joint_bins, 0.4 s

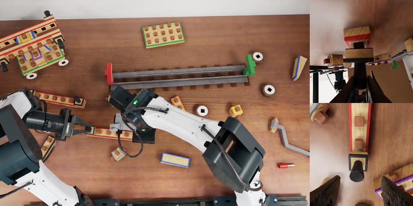R joints 52 119 89 -60 0 -32, 242 60 74, 0 1 -100, 99 -11 0, 57. L joints 28 115 65 -71 43 -38, 257 256 70, -2 -78 -62, 98 -14 14, 17. Camera 31 29 898, 35 0 -94, -3 -100 -1

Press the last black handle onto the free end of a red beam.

128 128 128 128 128 128 155 130 157 152 102 125 134 0
